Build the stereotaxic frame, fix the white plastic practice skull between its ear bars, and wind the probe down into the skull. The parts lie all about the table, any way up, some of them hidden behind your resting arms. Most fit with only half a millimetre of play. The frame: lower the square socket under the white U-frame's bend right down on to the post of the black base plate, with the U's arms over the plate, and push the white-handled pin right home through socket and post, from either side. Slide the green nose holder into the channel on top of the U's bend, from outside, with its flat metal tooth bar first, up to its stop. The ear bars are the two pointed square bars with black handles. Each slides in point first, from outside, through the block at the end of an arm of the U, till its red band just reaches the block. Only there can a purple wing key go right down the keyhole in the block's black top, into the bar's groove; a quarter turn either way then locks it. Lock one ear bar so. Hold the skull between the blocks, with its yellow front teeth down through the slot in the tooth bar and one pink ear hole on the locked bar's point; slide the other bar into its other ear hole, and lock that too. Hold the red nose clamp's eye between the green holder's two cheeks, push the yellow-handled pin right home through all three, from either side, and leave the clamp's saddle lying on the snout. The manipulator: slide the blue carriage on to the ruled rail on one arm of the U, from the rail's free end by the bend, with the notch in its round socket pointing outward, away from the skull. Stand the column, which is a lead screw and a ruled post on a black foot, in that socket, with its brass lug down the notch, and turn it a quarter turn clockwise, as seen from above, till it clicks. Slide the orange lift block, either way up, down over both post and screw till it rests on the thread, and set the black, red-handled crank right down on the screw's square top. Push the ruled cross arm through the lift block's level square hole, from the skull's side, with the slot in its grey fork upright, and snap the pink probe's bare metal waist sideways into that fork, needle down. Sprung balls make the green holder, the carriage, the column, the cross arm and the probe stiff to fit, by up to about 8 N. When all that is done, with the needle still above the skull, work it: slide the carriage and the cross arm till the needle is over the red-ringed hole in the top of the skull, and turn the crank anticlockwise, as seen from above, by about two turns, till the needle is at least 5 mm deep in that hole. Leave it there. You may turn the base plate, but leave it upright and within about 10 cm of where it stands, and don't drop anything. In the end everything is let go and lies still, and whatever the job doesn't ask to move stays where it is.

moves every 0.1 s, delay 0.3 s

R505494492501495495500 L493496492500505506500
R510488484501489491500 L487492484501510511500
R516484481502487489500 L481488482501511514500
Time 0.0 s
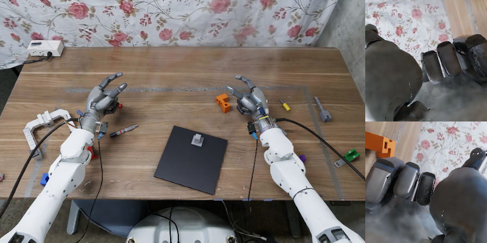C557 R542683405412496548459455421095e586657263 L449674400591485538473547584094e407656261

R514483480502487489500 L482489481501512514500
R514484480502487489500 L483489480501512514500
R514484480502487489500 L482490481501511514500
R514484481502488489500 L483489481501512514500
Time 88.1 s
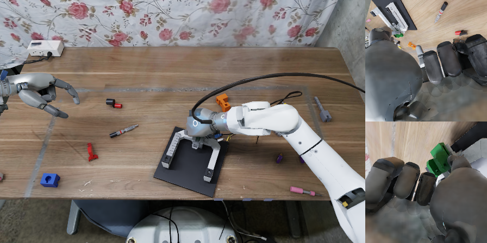C557 R513699367515586549593505463023e595643280 L417654360558573464514535593056e376620261

R497500493
R498500495
R497500496
R497500495
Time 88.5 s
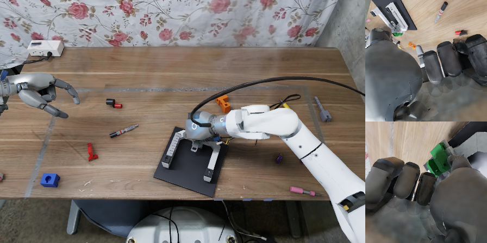C557 R513699365515586549593505463023e596644279 L417654360558573464514535593056e376620261

R497500495
R497500495
R497500496
R497500496
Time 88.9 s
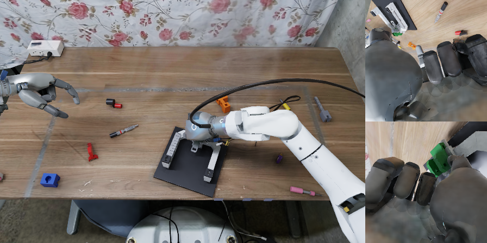C557 R513699364515586549593505463023e596644278 L417654360558573464514535593056e376620261

R497500496
R498500497
R498500497
R498500498
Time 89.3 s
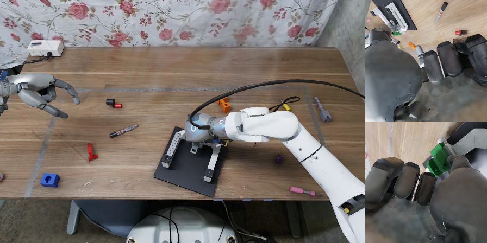C557 R512699363515586549593505463023e596644277 L417654360558573464514535593056e376620261

R498500498
R498500498
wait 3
R500500500
R500500501
R500500501500500500521
R500500500500500500521
R500500500500500500516
R502501502
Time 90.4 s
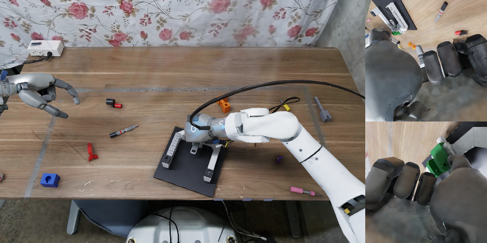C557 R512699363515586549593505463023e596644277 L417654360558573464514535593056e376620261

R502501502
R502501502
hold
R500493499
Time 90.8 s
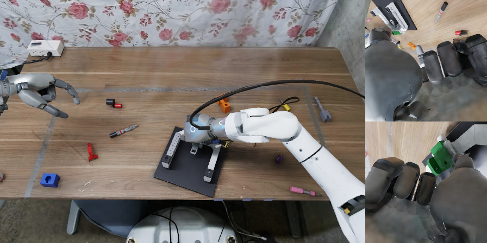C557 R512699362514586549593506464038e596644277 L417654360558573464514535593056e376620261

R499486496
R496469491
R497457489
R498469495
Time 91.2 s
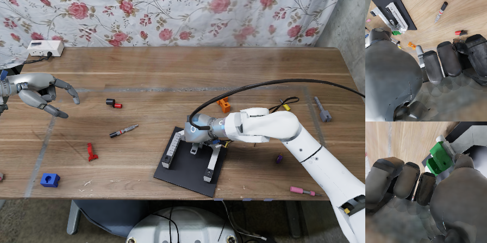C557 R511697361514586549593505464038e596644278 L417654360558573464514535593056e376620261

R501488501
R502499501
R502499501
R502499501
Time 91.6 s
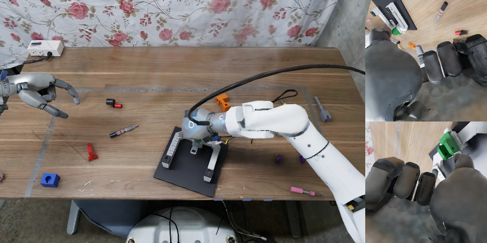C557 R510686358514586549593505464038e597642278 L417654360558573464514535593056e376620261

hold
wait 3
R509495501495504504500 L506513505503495504474
R517490502491508508500 L511526509505489509474
R518493506494507504500 L510520502503493507492
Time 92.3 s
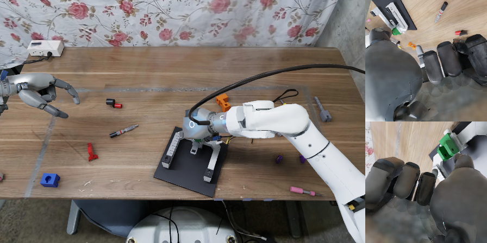C557 R511686358514586549593505464038e598642278 L417654360558573464514535593056e376619259

R517494505493507505500 L512519502504494507500e500509483
R517490502490508508500 L512525509506489509500e502514481
R517493506494507505500 L513516504504493505500
R517494505494507505500 L514516503504493506500
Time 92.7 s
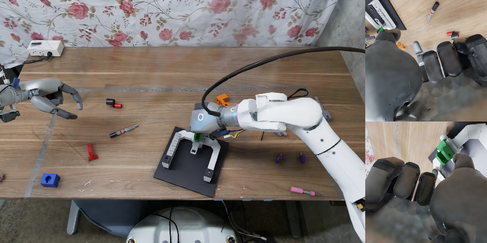C557 R515683358509592538589509456039e601639277 L420663364553582476497530595030e375619253

R518492501490509508500 L513524510507488509500
R517494505494507504500 L514519502504493506500e505514491
R517494504494507505500 L516519501503494506500e506516495
R518491501490508508500 L514524510506489509500
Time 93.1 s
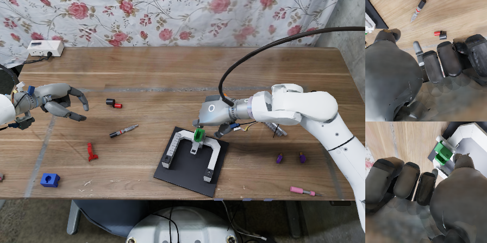C557 R522678359504597525583511445039e604637276 L424672368546589491479520596030e376623248

R518495505493507504500 L515519504504494505500
R516495505493507505500 L518521502503494505500
R517489503491508508500 L513525510506489509500
R517494505494507505500 L518520502503493505500
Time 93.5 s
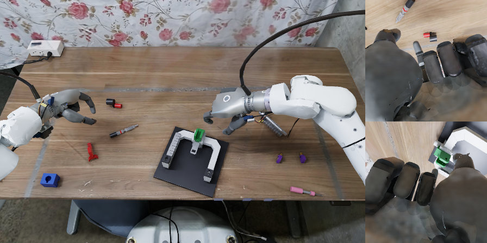C557 R529676360499599515576511436039e607634275 L429681370538593500468513594030e378629247

R516495503493507505500 L520523501503494505500
R518492501490508508500 L514526510506489509500
R517495504493507504500 L517522503503493505500
R517495503493507505500 L514512496
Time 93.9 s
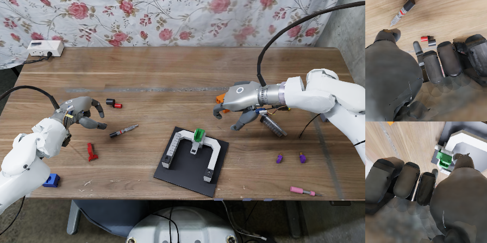C557 R533672360489599505569511429039e609632274 L431688374525596513454501589030e383636249

R518491501490508508500 L502500500
R526491504488511508500 L500498502
R524490504488511509500 L500498501
R524491504489511509500
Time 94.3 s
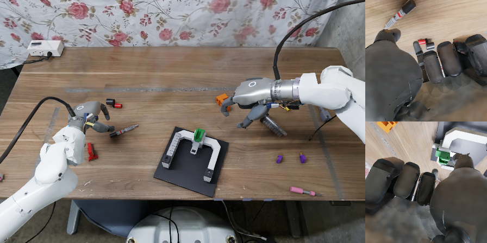C557 R540668361480598494560508421039e611629273 L435694374520597516449497586030e387641252

R525491504489510509500
R525491503488510509500
R525491504488511509500
R524490503488511509500
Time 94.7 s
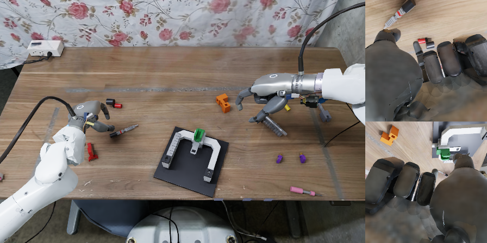C557 R549662362465592482548501412039e614627271 L435694374520597516449496586030e387641252

R524491502488510508500
R522492503489509508500
R519493503491508507500e506489496
R516495502492507505500e507488496
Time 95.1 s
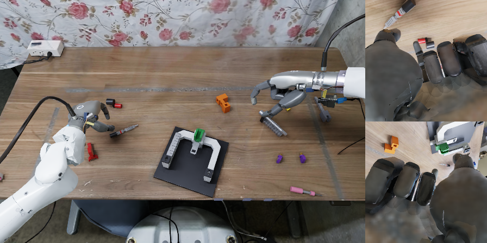C557 R558657364450582473536491407039e615624270 L435694374520597516449496586030e387641252

R509500500495504502500
R506500500496503502500
R507499500496503503500
R508499501496503503500
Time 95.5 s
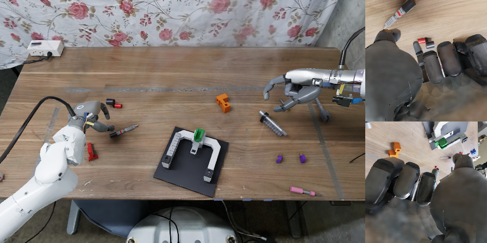C557 R564654365441575470528484405039e617621269 L435694374520597516449496586030e387641252

R507498501496503503500
R507498501496504503500
R508497501497504502500
R506499500497503501500
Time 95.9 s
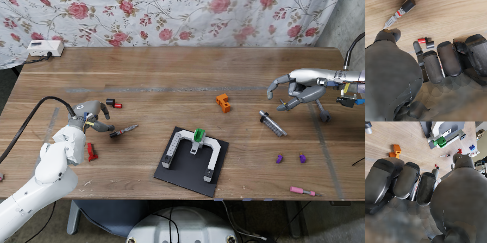C557 R566653365437571468525480405039e618620268 L435694374520597516449496586030e387641252

R503500500
hold
hold
hold
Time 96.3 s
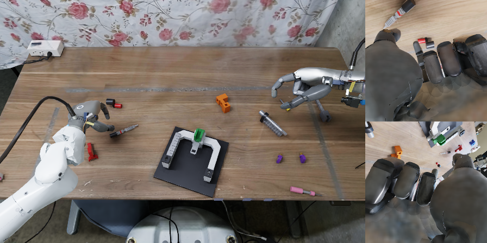C557 R568652365434568468522477405039e618620267 L435694374520597516449496586030e387642252

L500513501
L500525502
L501534499498500499500
L501533499
L501522499
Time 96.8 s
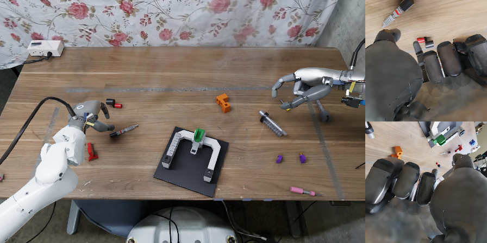C557 R568652365434568468522477405039e618620267 L435697376520596517448495586030e388643252

L501519499
L501516501
L501517499
L501514499
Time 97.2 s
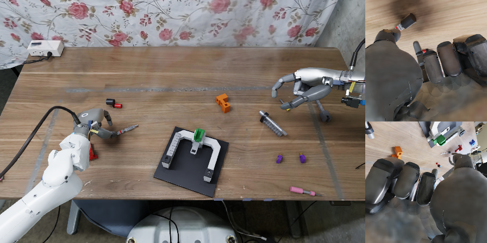C557 R568652365434568468522477405039e618620267 L435706376520596516448496586030e390646252

L501508500
L502507500
L502508500
L503510500
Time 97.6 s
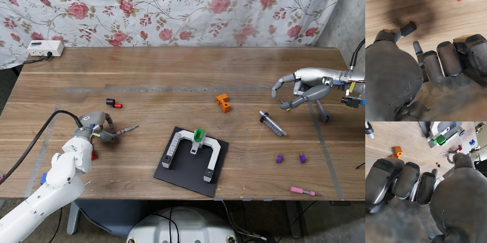C557 R568652365434568468522477405039e618620267 L435711376520597516448497586030e392647252

L502507499
L502505500
L502506500
L502506499
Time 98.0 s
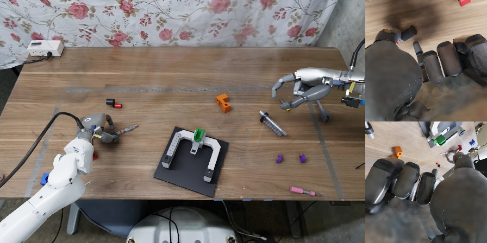C557 R568652365434568468522477405039e618620267 L435714376520597516448497586030e393648252

L502505499
L502503499
L502503499
L502503499499501500469
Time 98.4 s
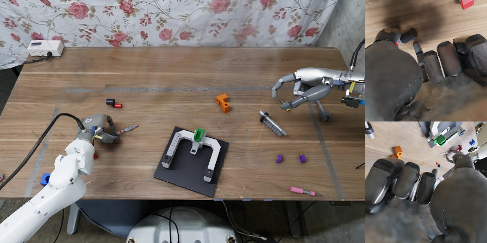C557 R568652365434568468522477405039e618620267 L435715376520597516448497586030e393648252

L502503499499501500469
L501501499499500500489
L501501499499500500489
L501501499499500500489
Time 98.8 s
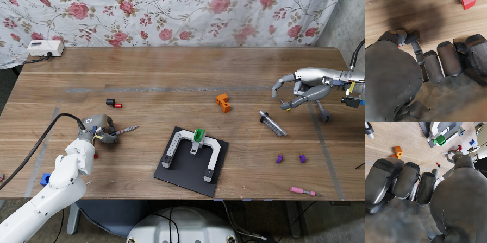C557 R568652365434568468522477405039e618620267 L435715376520597516449497586013e393648252

hold
hold
hold
hold
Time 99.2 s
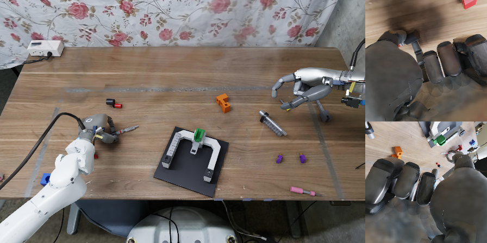C557 R568652365434568468522477405039e618620267 L435715376520597515449497586013e393648252

L500498499
L500494499
L500485500
L498475502
L498463504
L498456504
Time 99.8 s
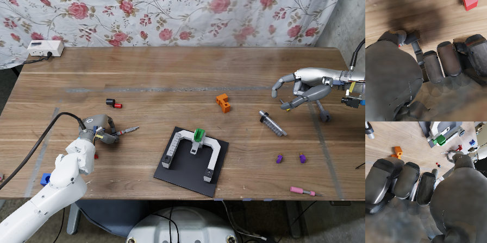C557 R568652365434568468522477405039e618620267 L436714375521597513449499586013e392647253

L499469504
L499485505
L498496502
L498497502
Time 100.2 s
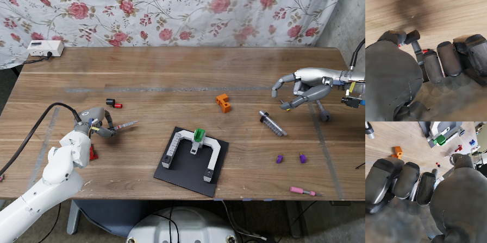C557 R568652365434568468522477405039e618620267 L436701376521597514449498586013e390644253

L498497502
L498497502
L498497502
L499498501
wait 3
